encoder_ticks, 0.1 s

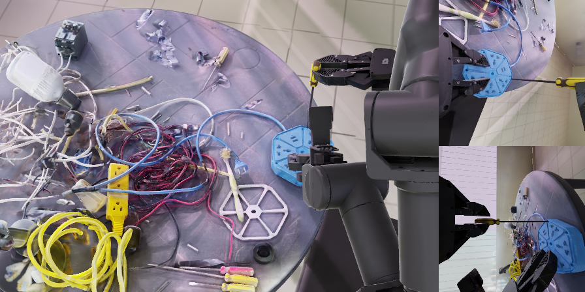R joints -19 -64 112 -141 170 15 92, 205 -123 222, 96 11 -25, -12 99 1, 18. L joints 18 37 -47 -138 -6 53 -14, 186 -26 47, 29 -61 -74, -90 -43 0, 33. Camera 66 798 1192, 22 -55 -80, -93 -37 0
1828,1324,3318,444,3980,2220,3091,18,2256,2470,1515,478,1983,2653,1887,33

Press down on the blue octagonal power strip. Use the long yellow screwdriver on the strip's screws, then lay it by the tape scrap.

1798,1265,3256,325,3816,2182,3053,0,2255,2470,1514,459,1979,2681,1885,32
